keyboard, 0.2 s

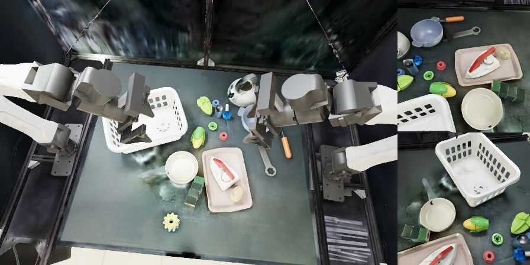R 150 580 277, -75 64 16, 21 0 98, 74. L -127 588 280, 76 65 0, -1 2 -100, 74. Camera 832, 2 91 41, 100 -2 0

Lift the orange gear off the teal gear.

R> a2 f25 w5 k1 e7 l4 L> d3 f19 s41 k1 q4 j4
